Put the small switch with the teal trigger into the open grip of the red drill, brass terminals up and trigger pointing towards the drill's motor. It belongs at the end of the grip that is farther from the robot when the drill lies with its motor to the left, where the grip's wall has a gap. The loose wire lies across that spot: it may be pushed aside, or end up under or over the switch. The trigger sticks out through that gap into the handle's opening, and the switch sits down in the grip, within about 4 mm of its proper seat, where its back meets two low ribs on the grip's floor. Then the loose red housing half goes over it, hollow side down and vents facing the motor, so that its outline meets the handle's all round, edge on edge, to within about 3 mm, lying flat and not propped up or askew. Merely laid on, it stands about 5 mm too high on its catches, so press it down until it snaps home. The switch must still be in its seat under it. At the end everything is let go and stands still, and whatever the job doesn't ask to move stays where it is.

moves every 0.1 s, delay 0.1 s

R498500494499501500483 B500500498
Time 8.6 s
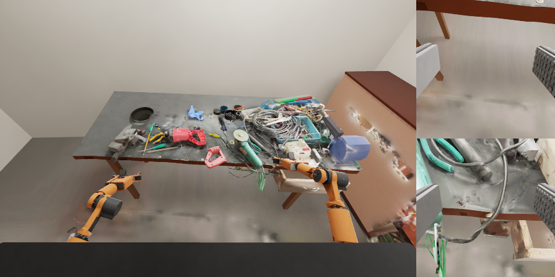C546 R599695395499567574600502499072e602652257 L398706378498567575600499503073e395654238 E500547

R492498490499502501483
R492499492500502501487
R492499492500502500500
R491498490499502500500
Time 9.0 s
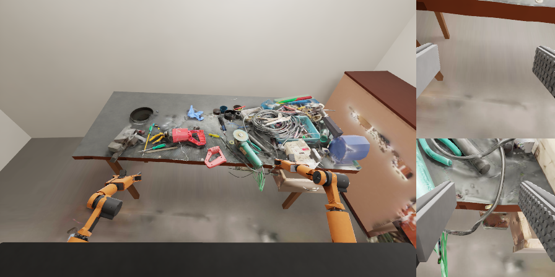C546 R598695391502568573600502495053e600652255 L398706377498567575600499503073e395654238 E500547

R490498488499502501500
R490498488499503501500
R490499488499503501500
R490499489499502501500
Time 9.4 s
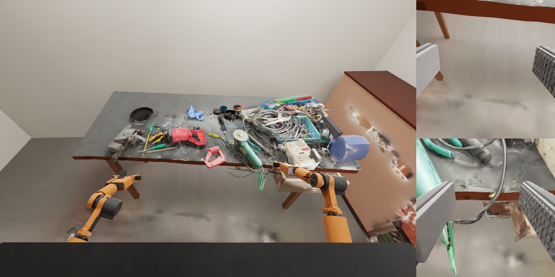C546 R596695387504570571600504491053e596653252 L398706377498567575600499503073e395654238 E500547

R491499489499502500500
R491498489499502500500
R490498488499502501500
R490498488499503501500
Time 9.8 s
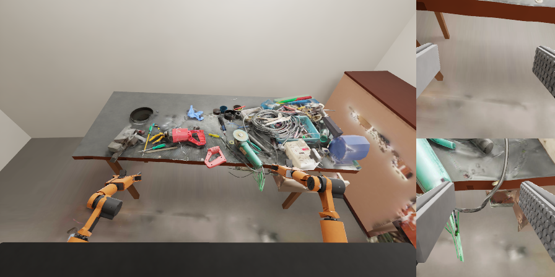C546 R593695382506572569599504487053e592653249 L398706377498567575600499503073e395654238 E500547

R490499488499503501500
R490498488499502501500
R491498488499503501500
R490498488499503501500
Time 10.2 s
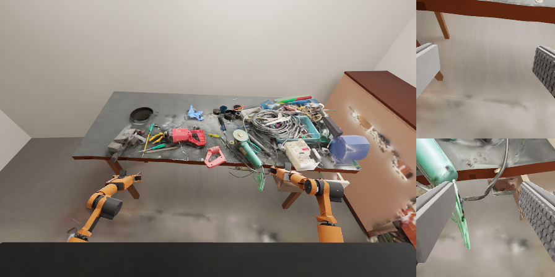C546 R590695376509574567598505481053e587654245 L398706377498567575600499503073e395654238 E500547

R490498488499502500500
R490498488499502500500
R490498488499503501500
R490498488499503501500
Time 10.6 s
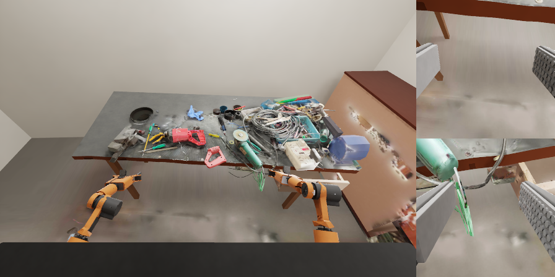C546 R588695370512575565597506476053e582654242 L398706377498567575600499503073e395654238 E500547

R491498489499503501500
R491498489499503501500
R490498488499502501500
R490498488499502501500
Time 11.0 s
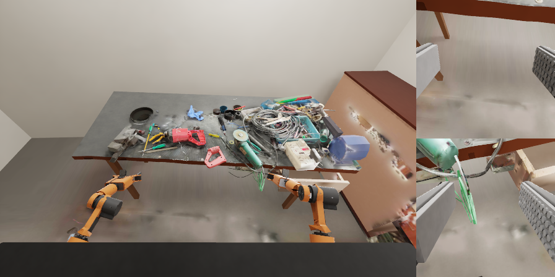C546 R586695366513577563596506472053e578653239 L398706377498567575600499503073e395654238 E500547

R490498488499503501500
R490498489499503501500
R490498489499502501500
R490498489499502501500
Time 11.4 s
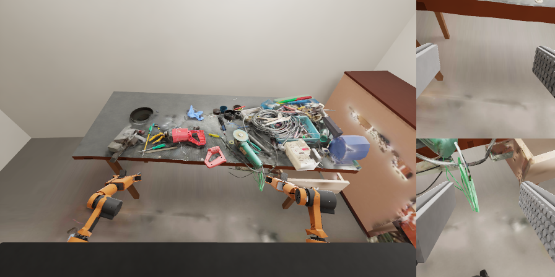C546 R583695360515578560594507467053e574653236 L398706377498567575600499503073e395654238 E500547

R490498488499503501500e498500494
R490498488499503500500e501500495
R491498489499502500500
R491498490499502501500
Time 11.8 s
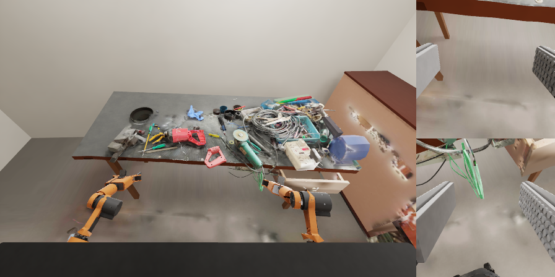C546 R579696354517580557593507463053e571652233 L398706377498567575600499503073e395654238 E500547

R489498490499503501500
R488498490499503501500
R487498491499503501500e502501498
R487499491499503501500e505502499
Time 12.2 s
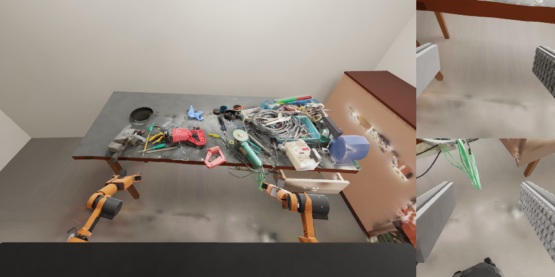C546 R574696349518582554590508457053e568651231 L398706377498567575600499503073e395654238 E500547

R488499491499502500500
R488498491499503501500
R487498491499503501500
R489498493e505502500
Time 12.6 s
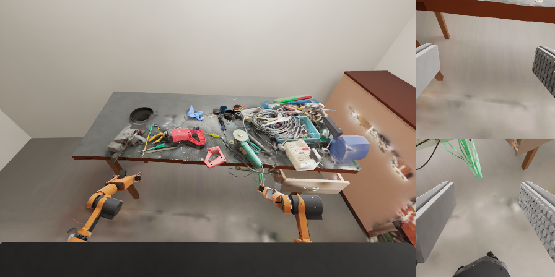C546 R572696346521583551588507453053e567651230 L398706377498567575600499503073e395654238 E500547

R488499494500502501500e509503502
R487499494499502500500
R487499494499503501500
R484499494499503501500
